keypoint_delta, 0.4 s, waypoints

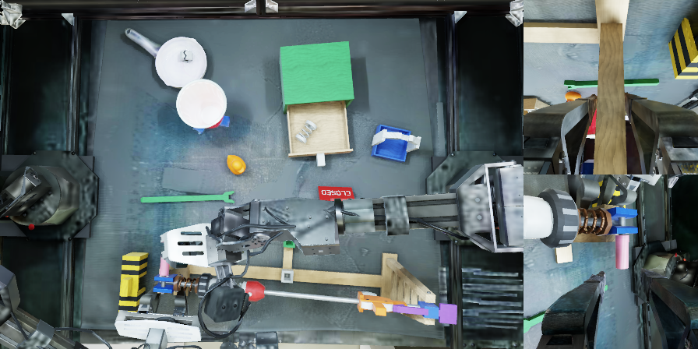R -155 643 -93, -65 68 -34, -74 -67 8, 32. L -194 745 -157, 4 75 66, -100 0 5, 24. Camera 846, -2 100 7, 100 2 0

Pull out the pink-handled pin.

R471531490503502498497496499 L500500500524500499476500501
